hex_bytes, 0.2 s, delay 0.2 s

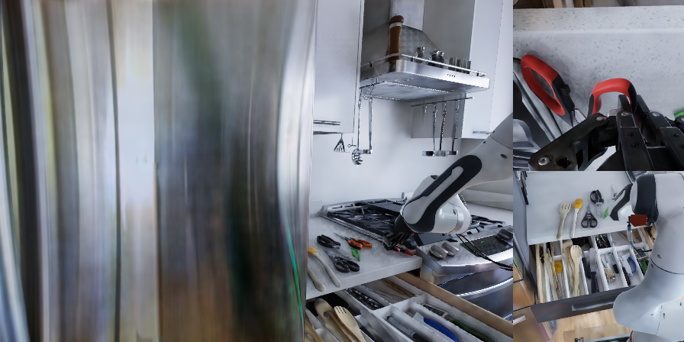R 528 384 937, -16 85 51, -94 4 -35, 9. Camera 427, 0 10 99, 100 -2 0

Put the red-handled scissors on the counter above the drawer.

81283082E86E8397DCFFF
